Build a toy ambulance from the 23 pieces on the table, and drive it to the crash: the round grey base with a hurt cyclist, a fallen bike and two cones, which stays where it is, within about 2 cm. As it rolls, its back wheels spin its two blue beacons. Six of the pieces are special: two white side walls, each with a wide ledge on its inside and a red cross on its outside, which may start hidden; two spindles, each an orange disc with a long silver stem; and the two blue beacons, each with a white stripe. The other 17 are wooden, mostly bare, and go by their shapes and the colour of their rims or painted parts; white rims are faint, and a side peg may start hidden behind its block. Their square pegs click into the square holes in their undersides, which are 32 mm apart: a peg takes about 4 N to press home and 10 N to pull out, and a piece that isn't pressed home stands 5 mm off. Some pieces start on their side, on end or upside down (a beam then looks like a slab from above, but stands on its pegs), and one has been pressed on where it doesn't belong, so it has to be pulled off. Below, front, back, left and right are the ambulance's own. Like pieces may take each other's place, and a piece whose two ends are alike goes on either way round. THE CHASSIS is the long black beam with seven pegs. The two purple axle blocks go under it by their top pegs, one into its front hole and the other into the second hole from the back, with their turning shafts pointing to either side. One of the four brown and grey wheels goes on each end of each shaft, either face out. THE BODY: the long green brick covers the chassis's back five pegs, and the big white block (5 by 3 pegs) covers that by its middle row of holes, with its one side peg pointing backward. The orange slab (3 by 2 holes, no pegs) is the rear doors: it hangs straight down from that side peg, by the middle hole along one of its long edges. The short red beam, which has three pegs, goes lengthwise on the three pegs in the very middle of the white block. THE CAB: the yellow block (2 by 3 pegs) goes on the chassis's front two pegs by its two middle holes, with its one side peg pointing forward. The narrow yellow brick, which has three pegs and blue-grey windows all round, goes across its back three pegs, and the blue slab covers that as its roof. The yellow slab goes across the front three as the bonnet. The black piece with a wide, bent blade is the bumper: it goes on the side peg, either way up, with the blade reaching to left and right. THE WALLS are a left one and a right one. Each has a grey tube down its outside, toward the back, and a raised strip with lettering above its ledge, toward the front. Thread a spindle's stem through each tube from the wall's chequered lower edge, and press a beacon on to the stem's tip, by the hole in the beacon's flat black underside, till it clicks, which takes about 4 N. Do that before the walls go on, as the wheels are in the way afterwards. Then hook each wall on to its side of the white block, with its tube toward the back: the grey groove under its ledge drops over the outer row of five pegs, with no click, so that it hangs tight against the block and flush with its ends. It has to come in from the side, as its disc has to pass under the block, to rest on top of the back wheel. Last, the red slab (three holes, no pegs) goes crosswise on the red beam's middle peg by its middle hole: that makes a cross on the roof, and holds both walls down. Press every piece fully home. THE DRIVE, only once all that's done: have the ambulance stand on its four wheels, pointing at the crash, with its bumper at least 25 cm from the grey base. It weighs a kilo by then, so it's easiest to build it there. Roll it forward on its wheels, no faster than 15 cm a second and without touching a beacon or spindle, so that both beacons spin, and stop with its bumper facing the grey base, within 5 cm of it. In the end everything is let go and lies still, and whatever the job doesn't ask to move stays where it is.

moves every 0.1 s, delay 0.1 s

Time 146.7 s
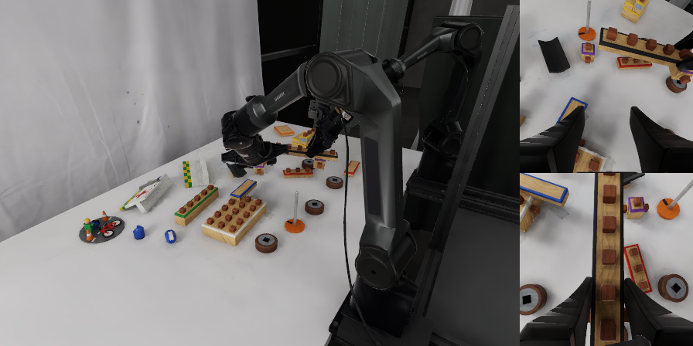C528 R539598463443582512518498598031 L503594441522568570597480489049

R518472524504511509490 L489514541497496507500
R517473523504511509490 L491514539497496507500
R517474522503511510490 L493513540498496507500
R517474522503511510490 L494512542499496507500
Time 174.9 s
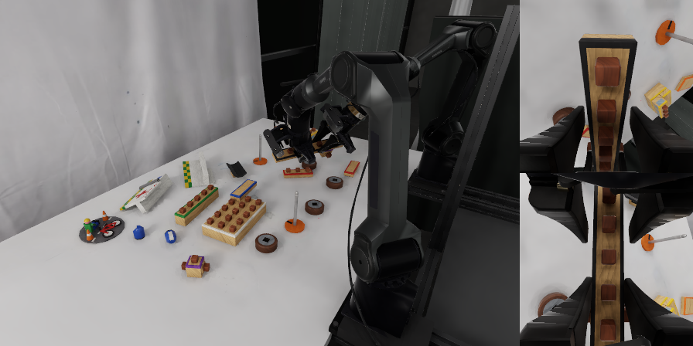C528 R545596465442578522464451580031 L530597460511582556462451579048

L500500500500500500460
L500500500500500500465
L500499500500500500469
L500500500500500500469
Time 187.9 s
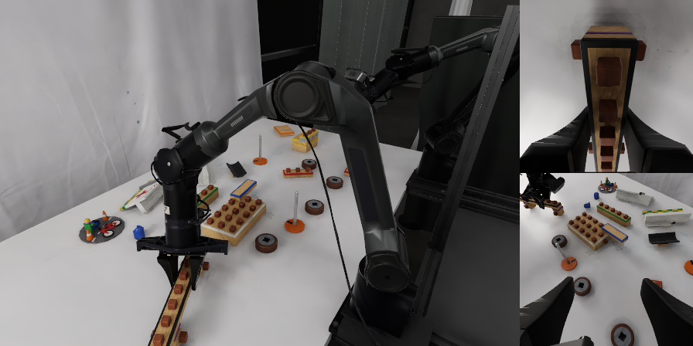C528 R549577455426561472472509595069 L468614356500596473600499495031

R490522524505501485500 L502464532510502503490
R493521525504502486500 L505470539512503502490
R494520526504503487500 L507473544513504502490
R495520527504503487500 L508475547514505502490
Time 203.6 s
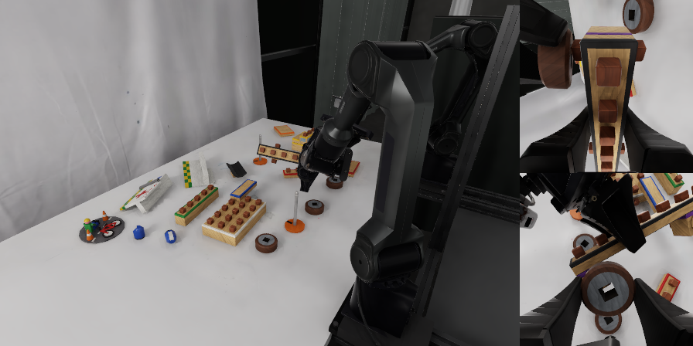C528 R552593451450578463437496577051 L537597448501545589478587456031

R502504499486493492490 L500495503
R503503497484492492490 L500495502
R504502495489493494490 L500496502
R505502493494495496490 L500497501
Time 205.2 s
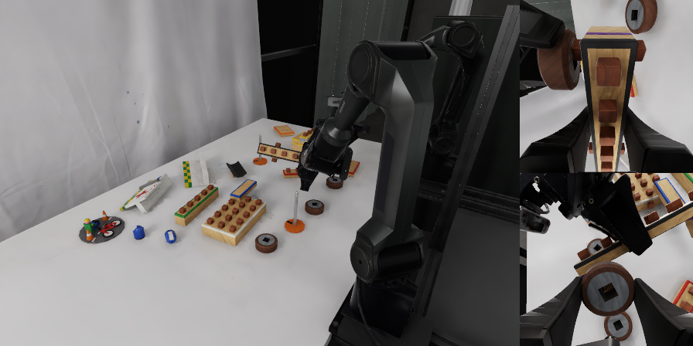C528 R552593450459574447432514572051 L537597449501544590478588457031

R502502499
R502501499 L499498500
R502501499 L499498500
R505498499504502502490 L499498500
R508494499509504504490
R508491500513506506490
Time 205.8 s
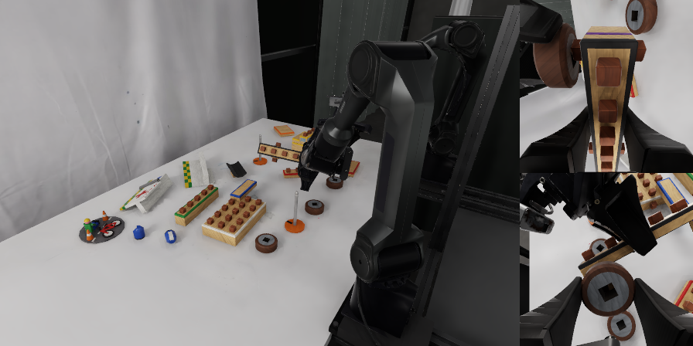C528 R555592448458574448432512572051 L537596449501544590478588458031

R505490504516508508490
R500492507512507507490 L499503499
R497495509507505505490 L499505498
R493496510504504503490 L499506498
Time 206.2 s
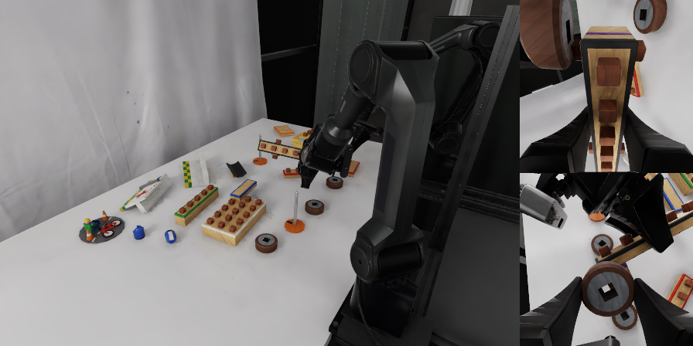C528 R558591447454578458434502575051 L538595450501542591479589460031

R492496510503504503490 L500506498
R491498509503504503490 L500506498
R490501508503503504490 L500506498
R490501506503503504490 L500505498
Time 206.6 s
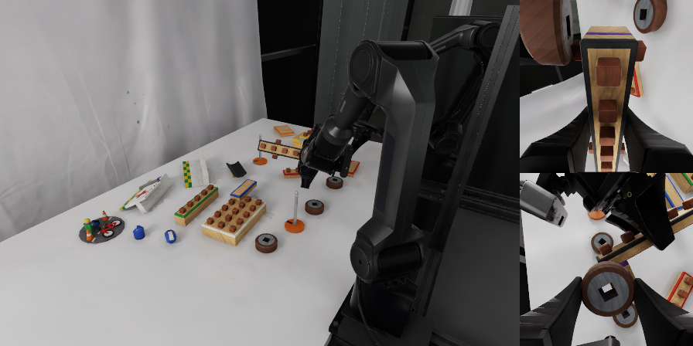C528 R558591447454579459435501576051 L537595450501542591479589459031

R492501507502502503490 L500505498
R492500507502503503490 L500504498
R493499506501502503490 L500503499
R493499506501502502490 L501503499
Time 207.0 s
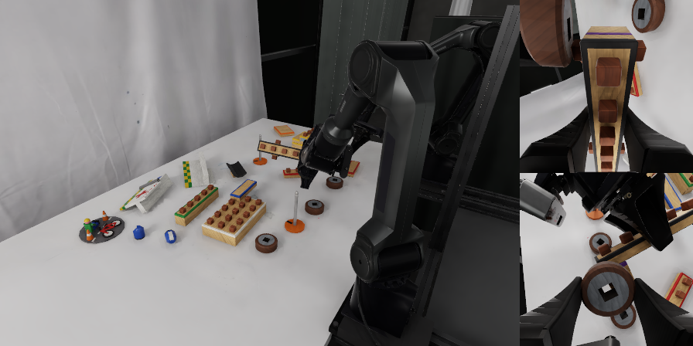C528 R558592447453579460435499576051 L537595450501542591479589459031

R493499506501503502490 L501503499
R493499505501502502490 L501502499
R494499505 L500502499
R496499503 L500502499
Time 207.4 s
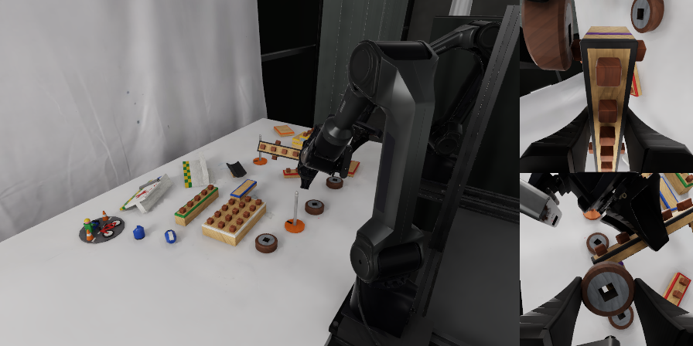C528 R557592448452578461435498576051 L537595449501543590479588459031

R497498502
R498498502
R498498501
R498498501
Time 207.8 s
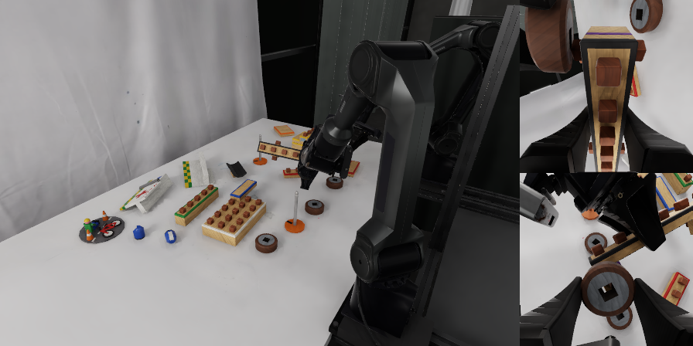C528 R556592448451578461436498577051 L537596449501543590479588458031

R499498500
R499498500
R499498500
hold
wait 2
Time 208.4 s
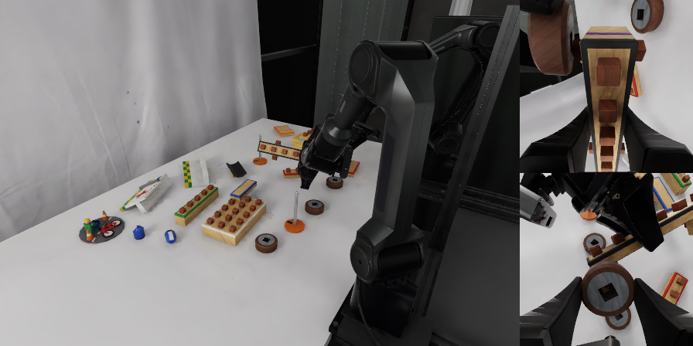C528 R556592448451578461436498577051 L537595449501542591479589459031

hold
R501499502494503497490
R501499504488505493490
R500499505484506491490
R501498502482506490490
R501497501482506491490
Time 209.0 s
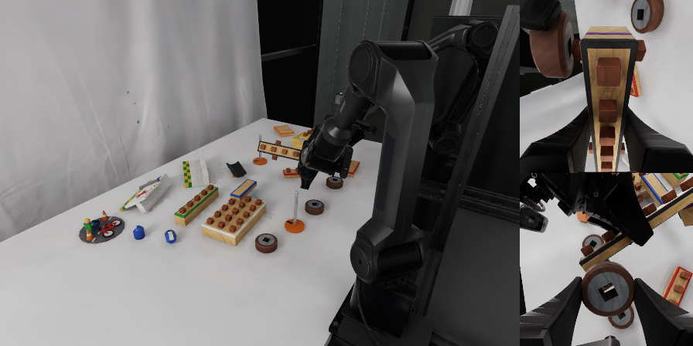C528 R555592451453576455442512581051 L537595449501542591479589459031

R501497501482506491490
R501497501481507491490
R501496501481507491490
R501496501481507490490
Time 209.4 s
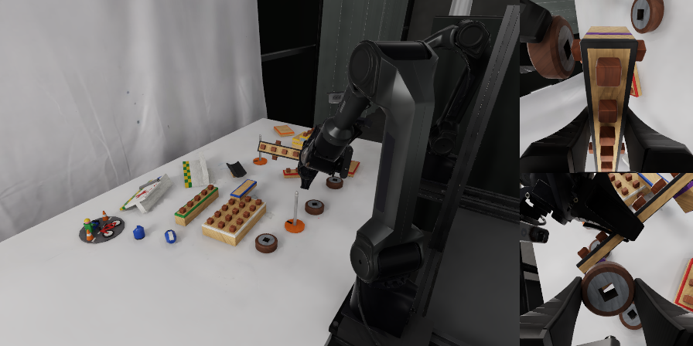C528 R555591453455571445451532581051 L537595449501542591479589459031

R501495502481507490490
R501499498486504493490
R501501494492501496490
R501501493496499499490
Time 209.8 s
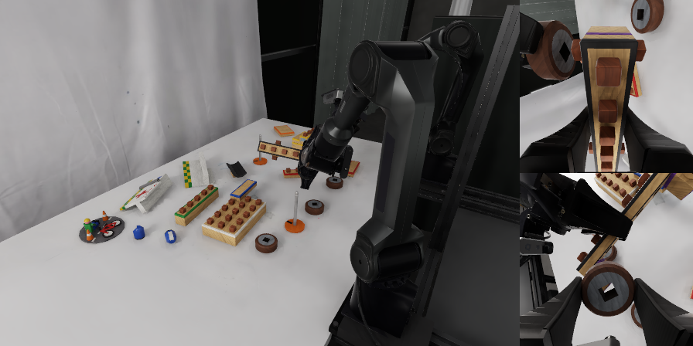C528 R554591453457566438460547578051 L537595449501542591479589459031

R502501494497499499490
R503500494
R503500494
R504500494
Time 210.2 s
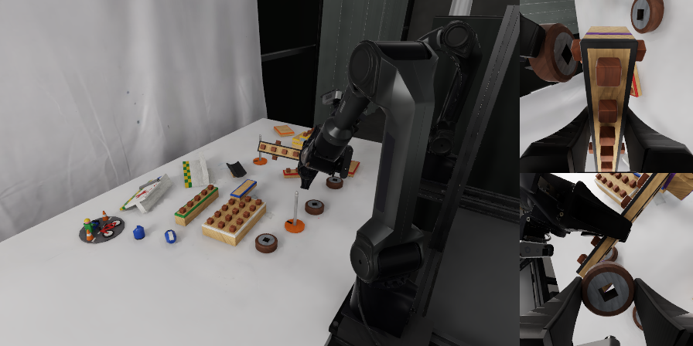C528 R554591453456565438460548578051 L537595449501542591479589459031

R504500494
R504500494
R503501495
R503501497
R502501498
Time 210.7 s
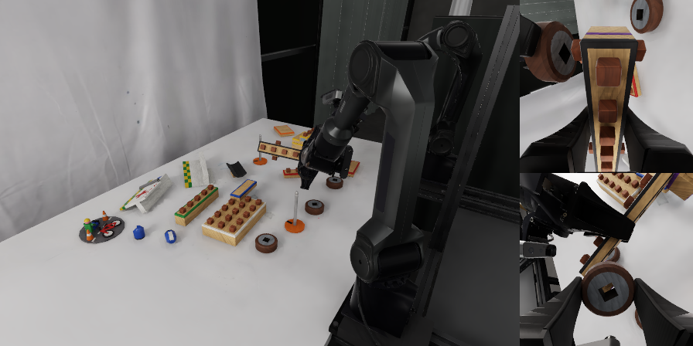C528 R554590452457564437459549577051 L537596449501543590479588459031

hold
hold
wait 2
R500503498
R499507497500499501490
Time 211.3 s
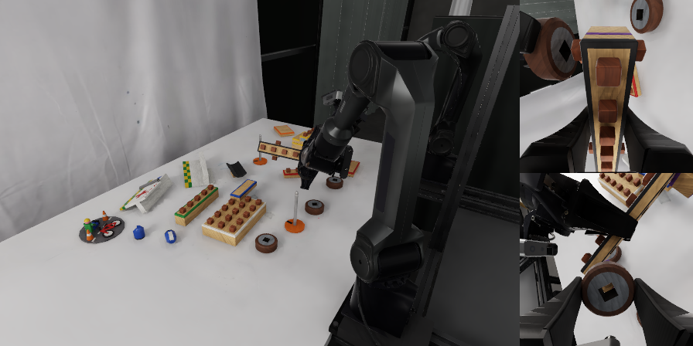C528 R555591452458564436459549577051 L537596449501543590479588459031

R498508497
R497508498
R496507500
R496507500
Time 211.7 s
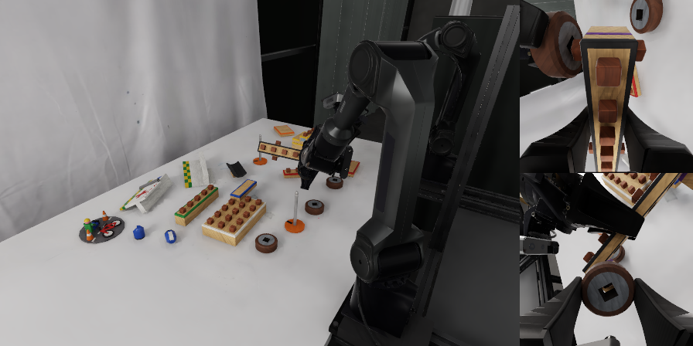C528 R555592450458563435458550576051 L537596449501543590479588458031

R497506497
R498504494 L500498501
R499502492 L500497502
R499500492 L500497502
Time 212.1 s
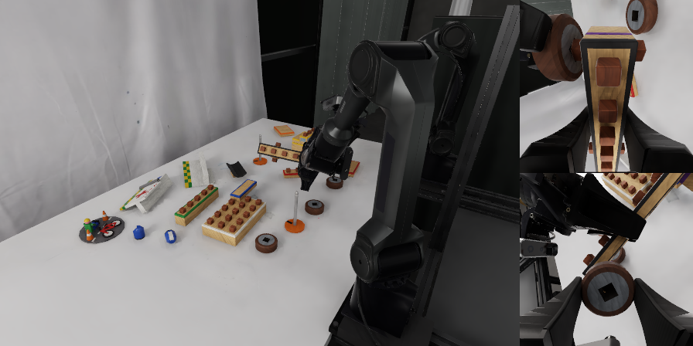C528 R554594449458564435458550576051 L537597449501544590479588457031

R500497492 L500495503
R500496493 L500494503
R501496493 L500494503
R502496493505501500490 L501495503
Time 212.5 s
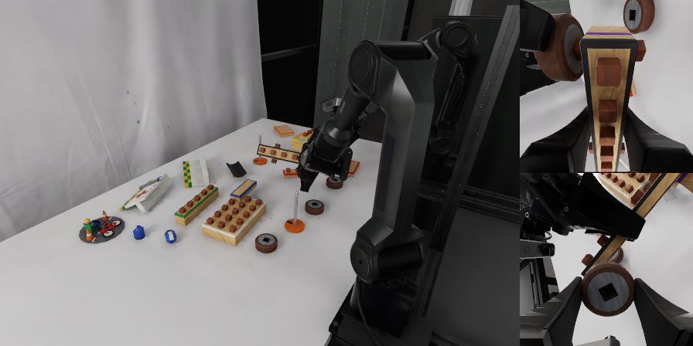C528 R554594448457565437459548578051 L537597448501545589479587456031

R502496493511502500490 L501495503
R502496495516503500490 L501495503
R502496496517503500490 L501496502
R501497498512502500490 L500497502
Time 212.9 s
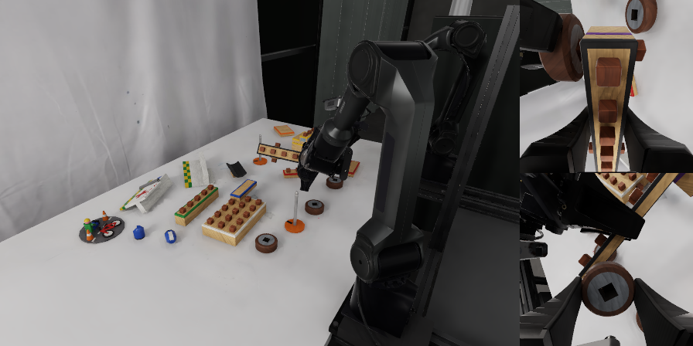C528 R554594448455574450463535586051 L537597449501544590479588457031

R501498500506500500490 L500498502
R500498501 L499498502
R500499502 L499498501
R500499502 L499498501
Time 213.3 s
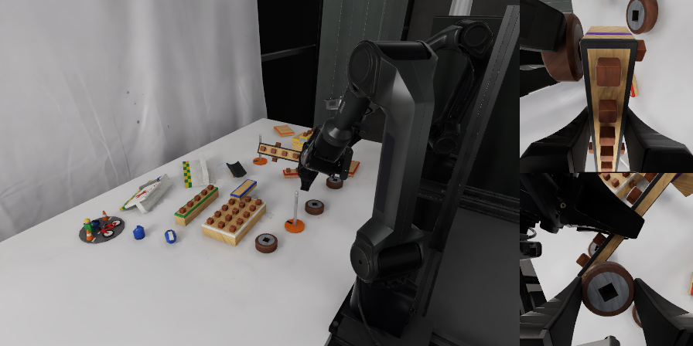C528 R554594448454576454464532588051 L537596449501544590478588458031

hold
hold
hold
hold
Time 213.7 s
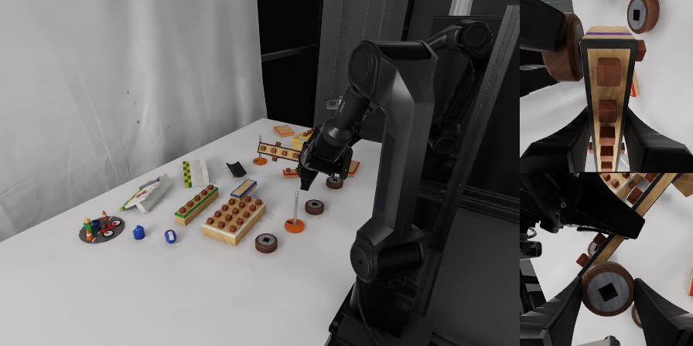C528 R554594449454576454463532588051 L537596449501543590478588458031

hold
hold
hold
hold
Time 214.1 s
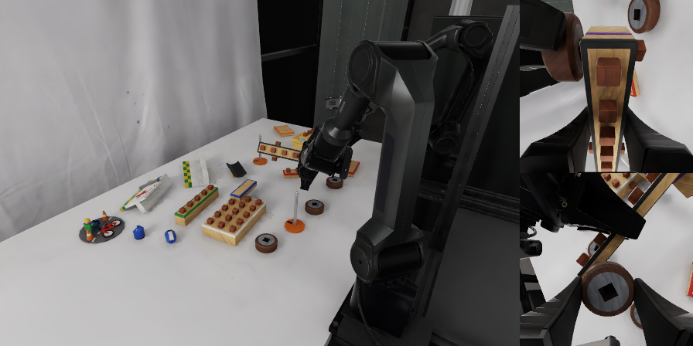C528 R554594449455576454463531587051 L537596449501543590478588458031

R501504498499500499490 L500495502502500499490
R502509496 L501489505504500499490
R504511495498499497490 L501483507506500499490
R506512495498500496490 L502477509509500498490
R508513495497500495490 L502472511511500498490
R509514494498500494490 L502466513513500498490
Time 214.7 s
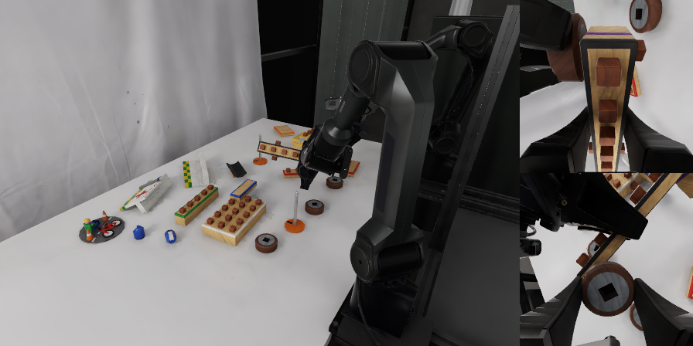C528 R553594449455576453461530587051 L537595450501542591478589459031

R509514494498500494490 L502468512512500498490
R510514494498500494490 L502469511511500498490
R510514494498500494490 L502469511511500498490
R510514494498500494490 L502469511511500498490
R509514494498500494490 L502469511511500498490
R509514494498500494490 L502469511511500498490
R507511496498500495490 L501478508508500498490
R505509497498501496490 L500484505506500499490
R504508498498502497490 L499488504504499499490
R503507499498502497490 L498492502503499499490
R503507499498502497490 L498492502
R503507499498502498490 L499495501502499499490
R502506499498502498490 L499498500501500500490
R502505499499502498490 L499501498500500500490
R501504499 L499503497499500500490
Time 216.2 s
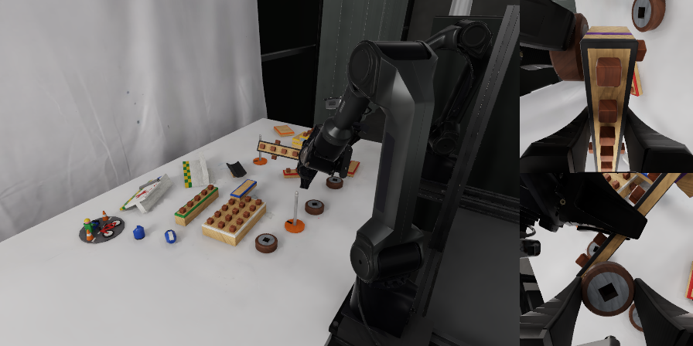C528 R553594449454576453462530587051 L537595450501542591479589459031

R500503500499502499490 L500506496498500500490
R500503500 L500506496
R500504500 L500505496
R501504499499502499490 L500505496
R501504499 L500505496
R501504500 L500505496
R500504499 L500505496
R501504500 L500505497
R500503500 L500505497
R500502500 L500504497
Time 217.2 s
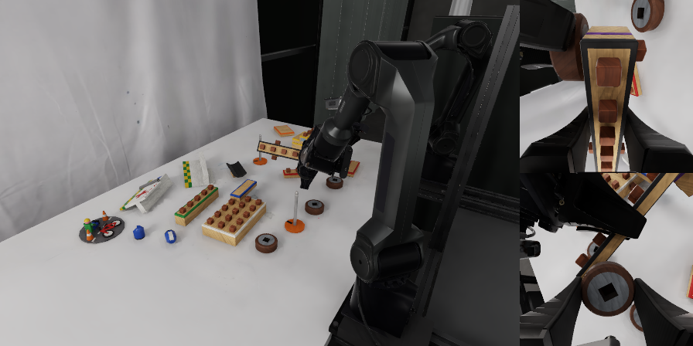C528 R553594449454575453463531587051 L537595449501542591479589459031

L500504498
L500503498
L499502498
L499502499
L499502499
L499502499
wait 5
R500500500500500500520
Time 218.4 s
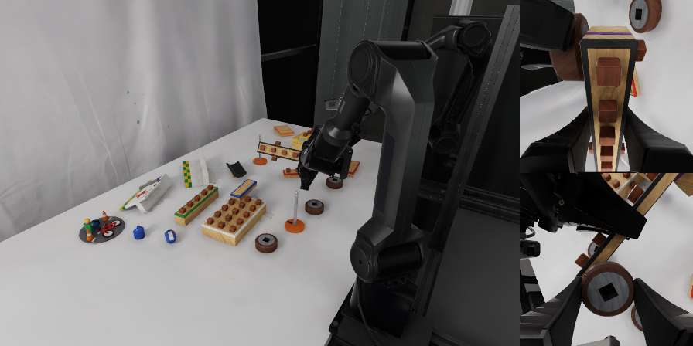C528 R553595448454575453463532587051 L537596449501543590479588458031

R500500500500500500520
R500500500500500500516
R499498501 L501503499
R498496501 L502503499
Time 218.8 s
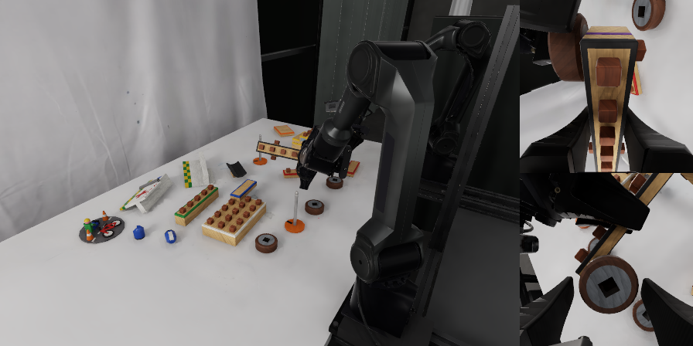C528 R554596448455576453463533587069 L536595449501542591480589459031

R498496501 L502503499
R498497501 L502503499
R498497501 L501503499
R498497501 L500503499
R498497501 L500502499
R498497501
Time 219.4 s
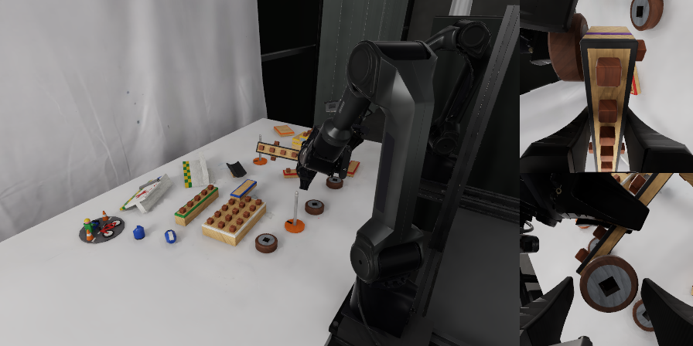C528 R554596448455576453463533587069 L536596449500542591480589458031

R504486506
R509474511500500500500
R509475507503493500500 L488492498500495500490
R507482501506487499500 L476483496500490500490
